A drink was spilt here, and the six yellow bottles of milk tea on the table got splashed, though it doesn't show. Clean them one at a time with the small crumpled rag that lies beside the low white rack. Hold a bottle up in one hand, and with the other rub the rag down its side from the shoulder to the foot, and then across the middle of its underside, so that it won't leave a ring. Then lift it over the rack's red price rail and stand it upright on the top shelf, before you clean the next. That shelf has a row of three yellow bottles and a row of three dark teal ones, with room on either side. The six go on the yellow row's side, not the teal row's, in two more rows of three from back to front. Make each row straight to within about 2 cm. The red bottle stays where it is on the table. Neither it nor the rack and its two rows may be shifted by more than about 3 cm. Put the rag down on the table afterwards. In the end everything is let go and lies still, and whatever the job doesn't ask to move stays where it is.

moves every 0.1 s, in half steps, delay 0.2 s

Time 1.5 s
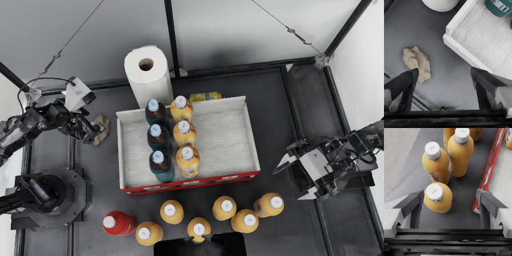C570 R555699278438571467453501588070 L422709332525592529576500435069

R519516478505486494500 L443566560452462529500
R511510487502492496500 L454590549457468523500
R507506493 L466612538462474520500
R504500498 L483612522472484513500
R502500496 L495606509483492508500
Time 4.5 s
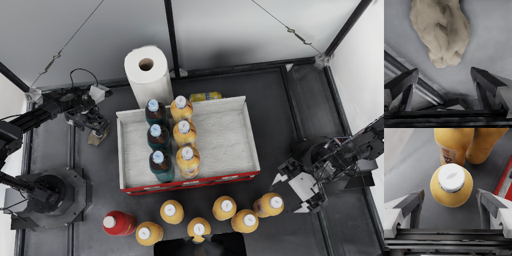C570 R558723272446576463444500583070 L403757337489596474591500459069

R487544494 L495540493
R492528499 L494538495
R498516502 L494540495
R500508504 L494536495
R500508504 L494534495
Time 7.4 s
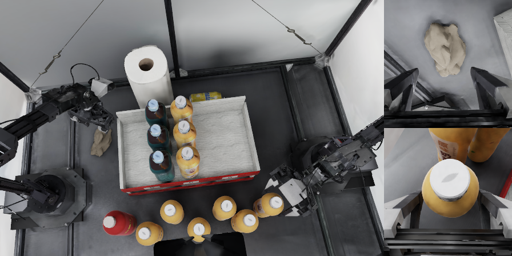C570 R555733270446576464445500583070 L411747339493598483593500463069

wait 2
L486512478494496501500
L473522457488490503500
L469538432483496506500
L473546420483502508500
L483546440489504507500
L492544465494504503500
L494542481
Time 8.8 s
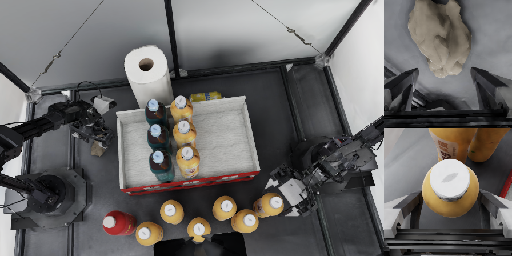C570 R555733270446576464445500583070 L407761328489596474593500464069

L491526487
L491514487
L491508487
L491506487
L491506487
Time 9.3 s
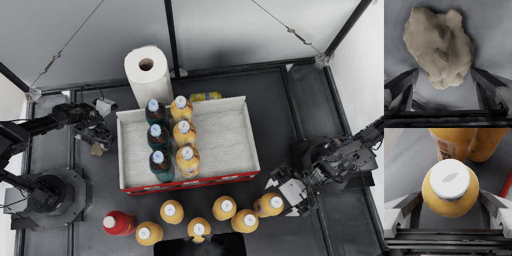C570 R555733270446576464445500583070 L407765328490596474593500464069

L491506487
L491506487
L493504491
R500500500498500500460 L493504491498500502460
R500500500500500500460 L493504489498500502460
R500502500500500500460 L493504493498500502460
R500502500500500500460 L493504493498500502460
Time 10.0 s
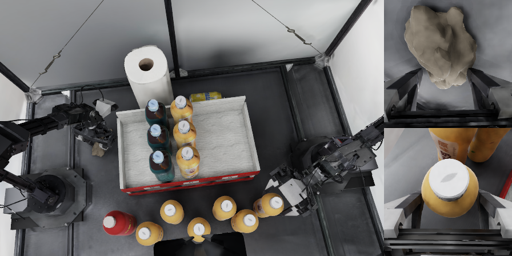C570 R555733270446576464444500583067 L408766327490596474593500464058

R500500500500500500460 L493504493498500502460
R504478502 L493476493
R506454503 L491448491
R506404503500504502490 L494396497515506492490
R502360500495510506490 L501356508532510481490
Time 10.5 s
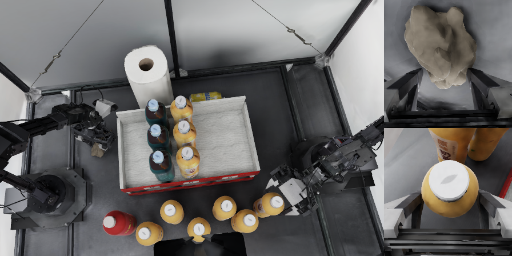C570 R556732271447577465445501583067 L407764326489595472593500464057

R500330498495518509490 L503334510545512475490
R502322502497526510490 L505330507551516474490
R504320504499530510490 L516326504555520472490
R503320506499530510490 L526326501555526472490
R496324504499532508490 L545330493552532470490
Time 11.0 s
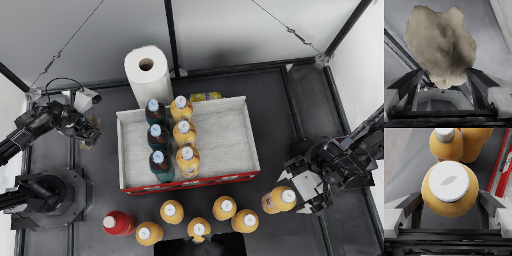C570 R558707272444578473458501591067 L407734326502600498590497456057

R488326503499534508490 L560334487548538469490
R465332488499536508490 L577340478544544469490
R446340478497538508490 L588344472540546466490
R425356465497536506490 L594348466536546464490
R412368458497534508490 L597348463534546464490
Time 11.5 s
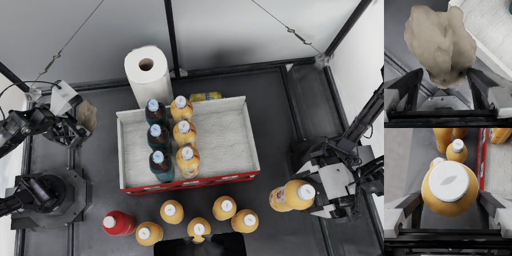C570 R555673270438578490481498598067 L418699323528591529574498433057

R414386462497532508490 L602356451531546461490
R423398469497530508490 L607362442529548461490
R443420484497522506490 L611378426525552460490
R460436496497516506490 L612388414520552462490
R481454508495510506490 L614402400516552462490
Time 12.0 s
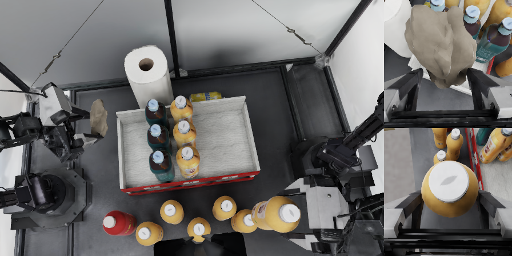C570 R538652258437577504503497600067 L440670312563572531544500410057

R494466515495506508490 L613410390514552461490
R500472520495504508490 L614418384512550463490
R500474520497504508490 L612418382510546463490
R500474520497504508490 L617420386506538462490
R500474520495502508490 L621420391504534460490
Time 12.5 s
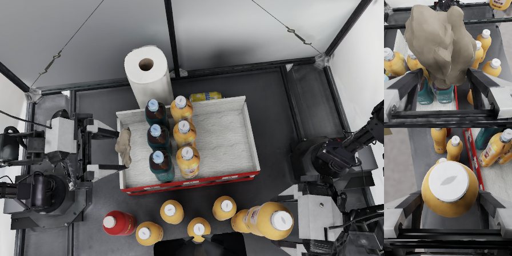C570 R534648256437577507507497600067 L464653289586550508506505400057

R502478518495502506490 L631420406502526460490
R504482515 L638422417500520460490
R505486511 L648426438498512462490
R503492506 L652426451496506461490
R502494502 L642432468494502463490
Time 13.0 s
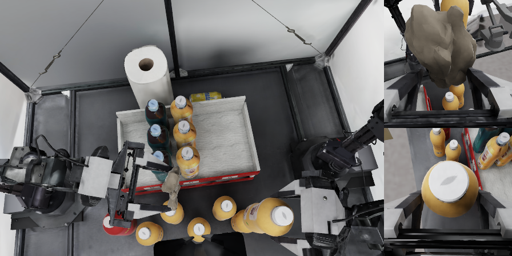C570 R534646257435576507508498600067 L493641268596527488486509401057

L627436476496502467490
L590444484495500473490
L562450489496500477490
L527454495498500484490
L504460496497500488490
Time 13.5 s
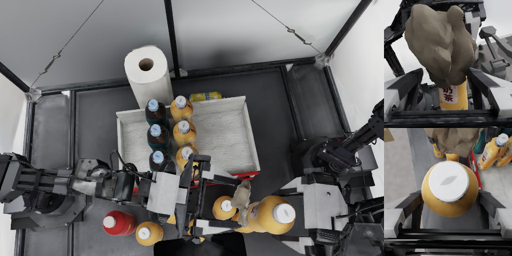C570 R534645258435576506508499600067 L523634261599509486485509402057

R494504501 L496466500499500490490
R492508501 L494468499499500492490
R492508501 L494468499499500492490
R492506501 L492468499499500492490
R492506501 L492468499497500492490
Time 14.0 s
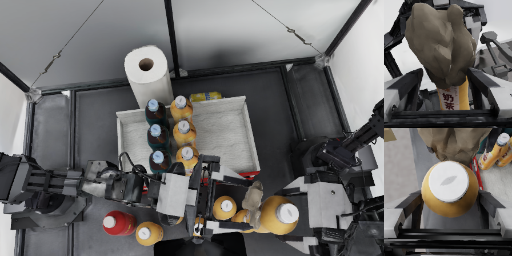C570 R535644258435575505507500600067 L526633261599506486486510402057

R492506501 L492468499499500492490
R492506501 L504468498497500492490
R490508501 L517466496497500492490
R492508501 L523468495499500492490
R490510501 L525474497499500494490
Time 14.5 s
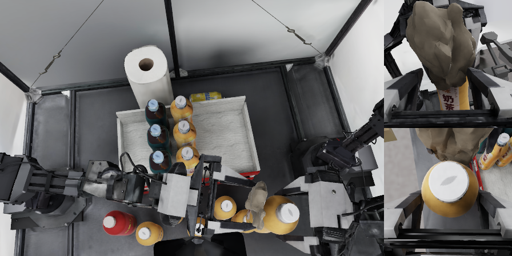C570 R536644258434575504507500600067 L527632261599506486486510402057

R488510501 L514478500499500494490
R486510502504506498490 L506482501
R486510502504504498490 L500486502
R484510502504506498490 L500486504
R484510502504506500490 L500486502
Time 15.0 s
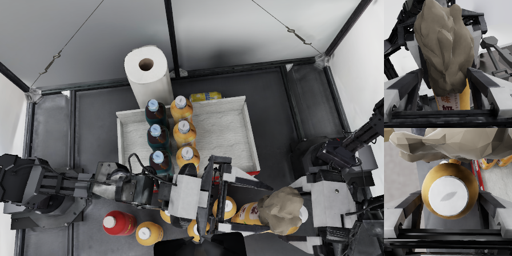C570 R536643258434575503506501600067 L531630260599504486486510401057

R484510502504504500490 L500488502
R484512502504504498490 L498488502
R484512502504506498490 L498488504
R484512502504506498490 L496496504
R484512502504506498490 L496506504
R484512502504506500490 L492520501
R484510502504504500490 L487530505
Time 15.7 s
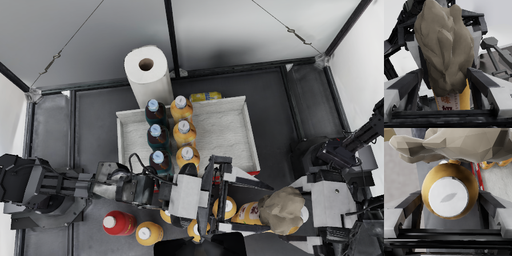C570 R536643258435576503506500600067 L531630260599503486486509401057

R486508502 L490550503
R490504503 L496568502
R494502499502502504490 L504582498
R496500500501500506490 L510594497501500506490
R498496500499500508490 L514604498503500508490
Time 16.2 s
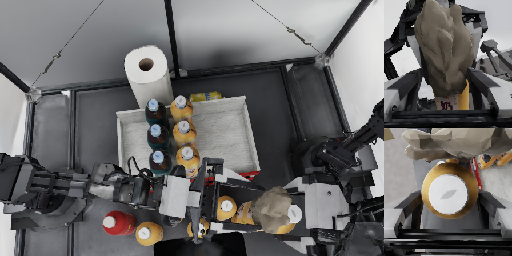C570 R535645258435576506508499600067 L528634260599498486486509401057

R500490502499500510490 L518618498503500512490
R499482506497500512490 L520630502502500514490
R499478512496502514490 L520636504502500516490
R498474516496502518490 L521642508504498517490
R498470520496502520490 L523650509504498519490
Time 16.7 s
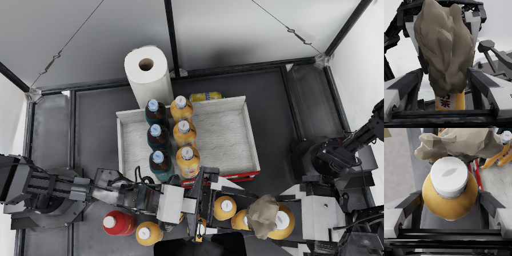C570 R535649256435576507506496600067 L527643258599493484485509402057

R500470522494504517490 L521642510504498517490
R502480516497502512490 L515620510503500510490
R507490509497500508490 L505588507
R510500499 L503578506
R512500497498498502490 L502586504
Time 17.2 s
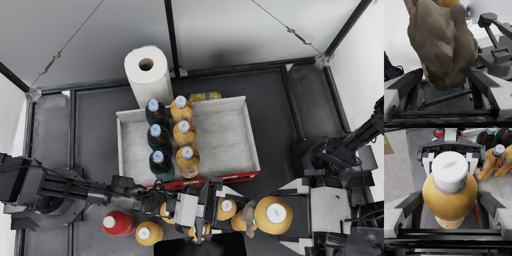C570 R532645258427568508509498600067 L530671258599503484484509402058

R514500498498498502490 L497592508
R516500498498496502490 L495596506
R515500494498496502490 L495596506
R509502493 L523572507503498508490
R502502496500498502490 L547540507506498517490
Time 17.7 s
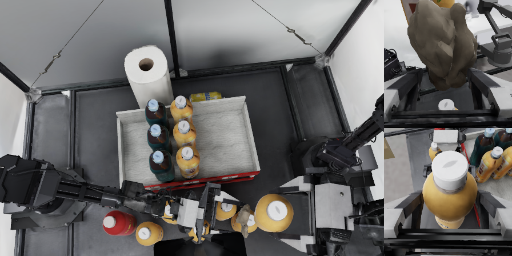C570 R533644259426566508509498600067 L530692257599503484484509402058

L557508510508496517490
R500498502500500504490 L555490512506496515490
L533484512503498506490
L515476512
L505474511
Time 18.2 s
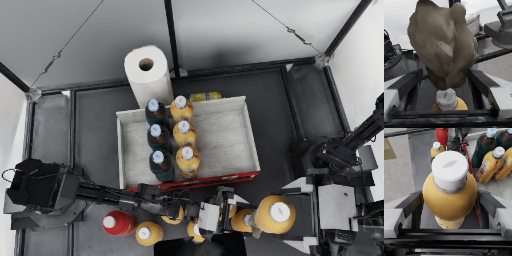C570 R534645258425565507508499600067 L539703257597517485483511402057

L503476510
L503476508
L503476510
L503480508
L500484504
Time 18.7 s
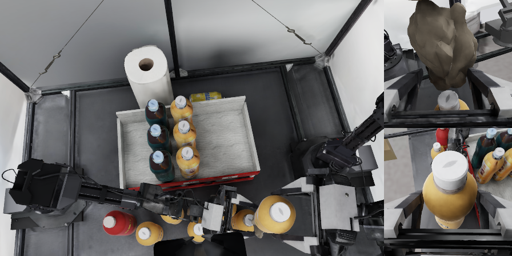C570 R534644258424565507508499600067 L540703258597518485483512402057

L500486502
L498486500
L498486500
L498492500
L498492500
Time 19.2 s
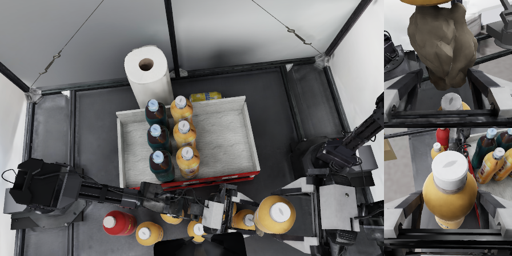C570 R534645258424565507508499600067 L540702259597517486483512402057

L498494500
L498494500
hold
hold
hold
hold
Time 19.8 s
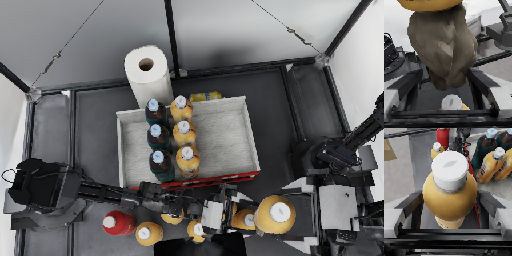C570 R534645258424565507508499600067 L540701259598516486484512402057

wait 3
L500504498500500498490
L503504494498500496490
L502508496499500494490
L503512492497500494490
L503518492496500496490
L505524491498502496490
L503524488
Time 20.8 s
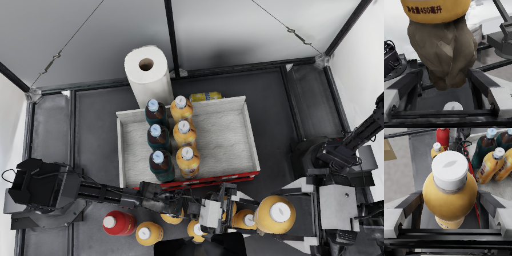C570 R534645258424565507508499600067 L541697259599509486485511402057

L503522488
L503522490
L503516490
L503510490
L503506490
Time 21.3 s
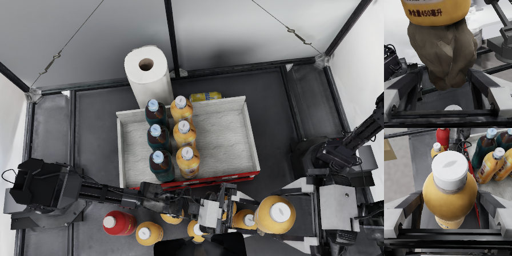C570 R534645258424565507508499600067 L541697259599507486485511402057

L503498490
L503490490
L503488490
L501484490
L501478490
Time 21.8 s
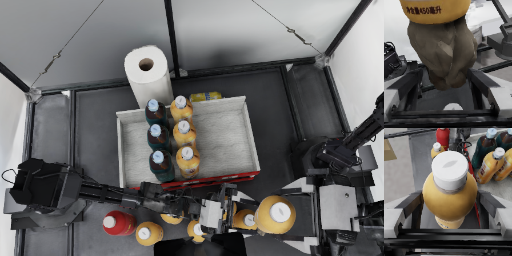C570 R534645258424565507508499600067 L541697259599509486485511402057

L501478492
L501484490
L501486492
L501484492
L501482492
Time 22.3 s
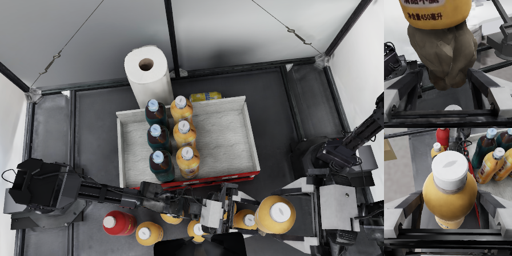C570 R534645258424565507508499600067 L541697259598510486485511402057

L501484492
L501486492
L500500500500500500490
L500500500
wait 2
L504496496498500498490
L509492491498500496490
L507492473498504496490
L504494450500508496490
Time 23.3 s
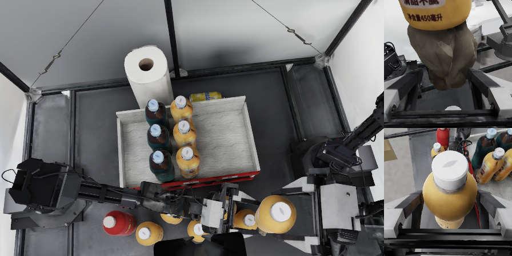C570 R534644258424565507508499600067 L541696259598510486485510402057

R500504496 L498498429500512496490
R502504498 L494498413502516496490
L492500394502518496490
R498504504 L488502378504522496490
R497504508 L485506362506524497490
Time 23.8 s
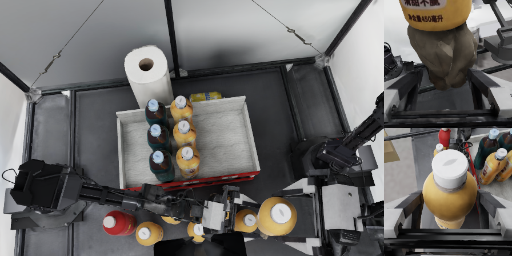C570 R534644257424564505507501600067 L542696256598509485484507402057

R497504510506502499490 L482512353507526495490
R497502512506504499490 L481516363506524497490
R495502511506504499490 L484522392504520496490
R494500501 L494532443504510500490
R498496498 L507540495
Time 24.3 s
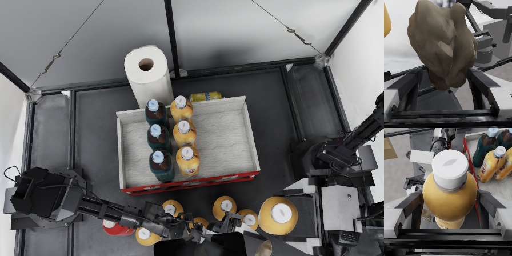C570 R534645258425565507508498600067 L539694234596506472471510405057

R500494496 L512538515501496506490
R500496496 L512538515501496506490
R500496496 L511536513503498506490
R500498496 L511538513503498506490
L509530513501498506490
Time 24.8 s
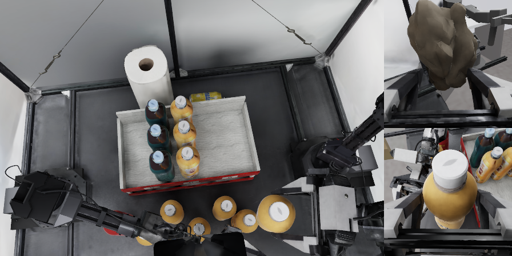C570 R534645259425565508509498600067 L538694229595505469468510406057

R502496498 L504520504
L500512500
L500508500
L498506498
hold
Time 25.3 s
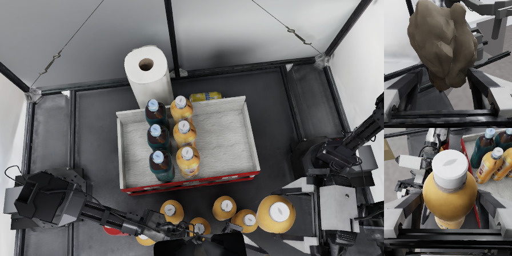C570 R534645258424565508509498600067 L540698230595507470469510406057

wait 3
R489500525500508500490 L477494509
R478500550500516500490 L454486515
R458520592500522502490 L416456533
R442538626500526504490 L386422548499498494490
R436564640501518508490 L397388561499494492490
R438582636501508508490 L416370563499492494490
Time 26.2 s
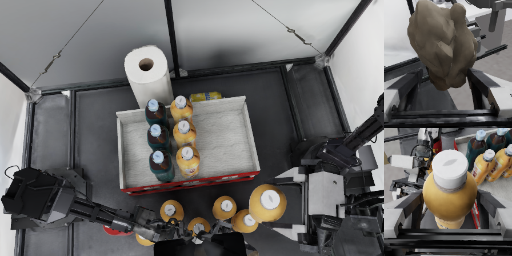C570 R529646266424564513516498599067 L530698233595510469468510406057

R447586635501512506490 L453358563499490494490
R454584640502520504490 L475350562499490494490
R465574647502532502490 L489342559499488494490
R473564652500538500490 L491334559499488492490
R478562657500542500490 L492330557499488492490
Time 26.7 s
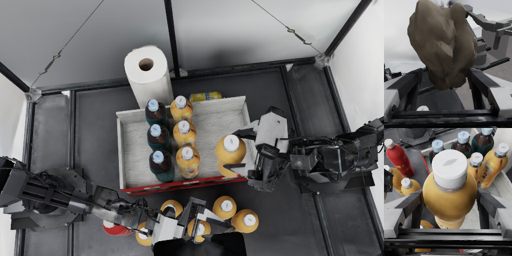C570 R515662297424560524530499595067 L518671246597507475474509404057

R476562656498544500490 L490330555499490492490
R478562642500540498490 L490346551497492494490
R478560628500534496490 L489360547497492492490
R485548595500524496490 L492396533499494494490
R490534569500516498490 L499432524
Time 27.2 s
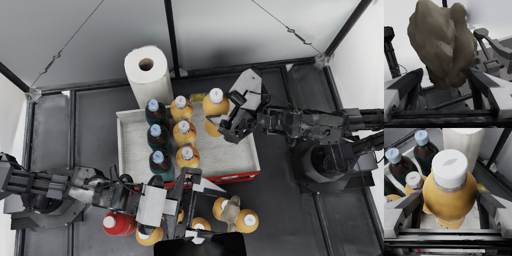C570 R510674329434559546557500582067 L517638257599503483483509402057

R498524536498508498490 L503468510
R500516516 L506488505
R503512506 L508498503
R504512504 L506498501
R504510504 L504500500
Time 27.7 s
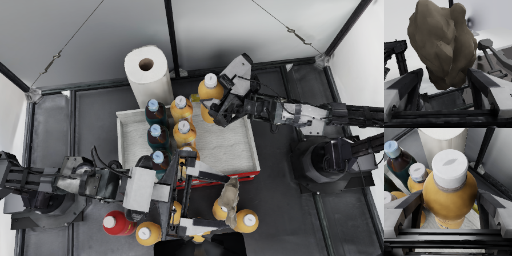C570 R507678340438559552564500577067 L516626261599501485485509402057

R505512507 L504498500
R503506506 L504498502
R502506502
hold
hold
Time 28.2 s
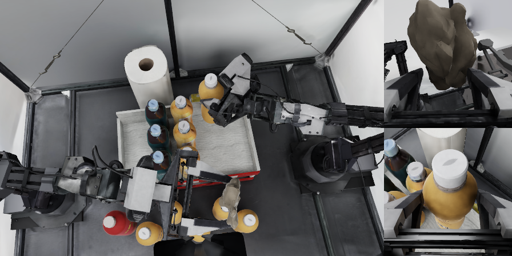C570 R508679340439560552565500576067 L516626261599501485485509402057

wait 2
R498520500502500500490
R496542500504500502490
R494560499
R492564499506498505490
R494562495
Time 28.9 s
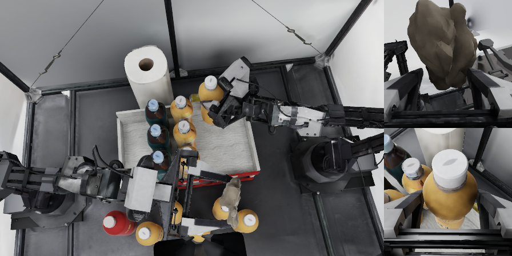C570 R508684341439559553565500576067 L516626261599501485485509402057

R496558496
R496554496
R496550496
R498546496
R500542498
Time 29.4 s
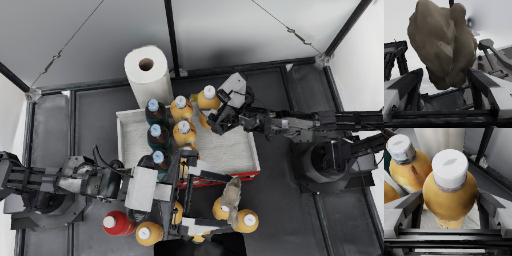C570 R507697341438557554565500576067 L516626262599501485485509402057

R500524498
R500510498
hold
hold
hold
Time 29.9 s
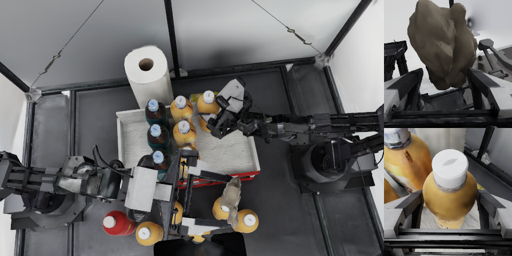C570 R507703341437557554565500576067 L516626262599501485485509402057

R500500498500502500514
hold
hold
hold
hold
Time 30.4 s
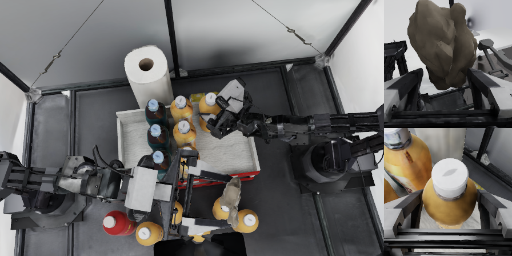C570 R507703341438556554565499576069 L516626262599501485485509402057

hold
R513480487498498500500
R527460477
R541436436498486500500
R551424403498478500500
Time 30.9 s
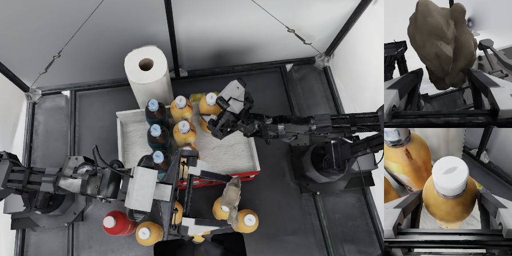C570 R508702340438558554565499576069 L516626262599501485485509402057

R549442367496468498500
R543464348495462493500
R542478340495456491500
R542484340495454489500
R552502343495454487500
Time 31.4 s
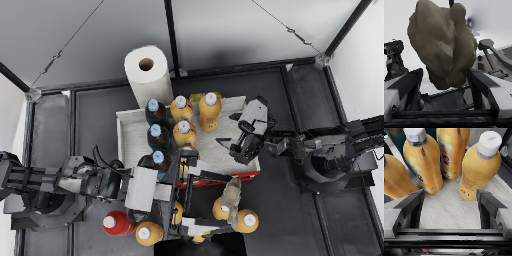C570 R518691315430561538548499588069 L516626262599501485485509402057

R557516347496456485500
R567536355498456486500
R572554361498456484500
R570562379500460482500
R566564395502466482500
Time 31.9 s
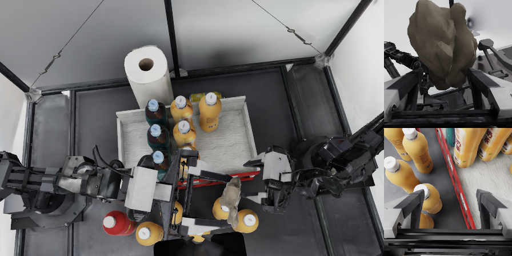C570 R530693279428568511514500599069 L516626262599501485485509402057

R549556425506476487500
R534544447505482491500
R517530476505490492500
R507522493504496496500
R502518500
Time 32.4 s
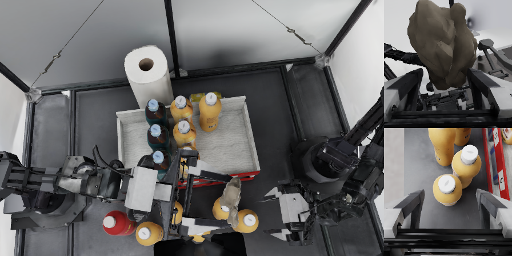C570 R541701260433574495493500600069 L516626262599501485485509402057

R502516500
R500514500
R500514502
R500510502
R500506502
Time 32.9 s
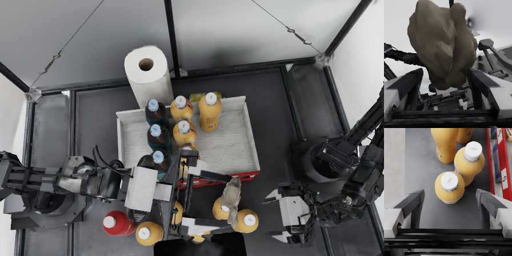C570 R542703260434575495492499600069 L516626262599501485485509402057

hold
hold
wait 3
R498520500
R494542499
R488572497500496498500
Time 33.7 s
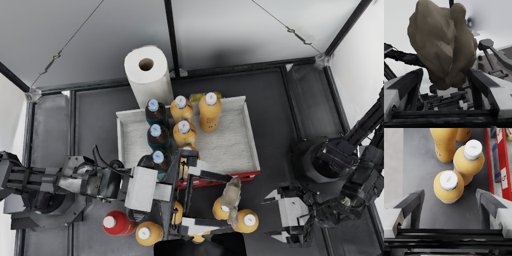C570 R542704260434575496492498600069 L516626262599501485485509402057

R484588498
R480592500
R478588502
R477572504
R477558504
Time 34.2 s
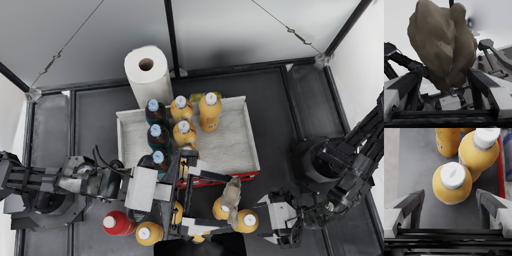C570 R540721258435575494489499599069 L516626262599501485485509402057

R479544504
R481536504500504500500
R489522505
R493510505
R495502506
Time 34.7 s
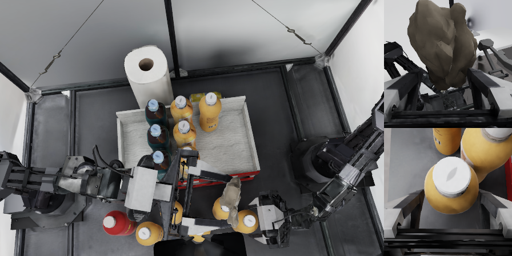C570 R536732258434575494490499600069 L516626262599501485485509402057

R497502506
R497500506
R497500506
R498500504
R498500504
hold
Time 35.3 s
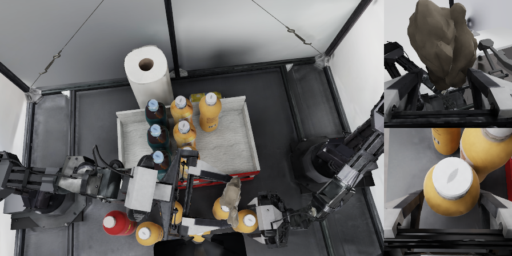C570 R535733258434575495491499600070 L516626262599501485485509402057

hold
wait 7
R502500500500498500460
R500498498500498500460
R502498498500500500460
R502500500500500500460
